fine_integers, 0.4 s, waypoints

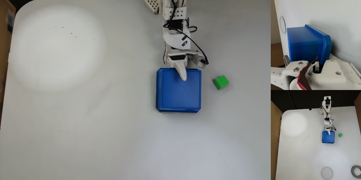R 264 1 23, 76 0 -65, -65 -2 -76, 104. Camera 474 -108 610, -33 0 -94, 8 100 -3
26360,73,2294,-17299,16917,-7981,10356

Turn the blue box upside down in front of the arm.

24533,-261,1618,-19393,18889,-5506,10968
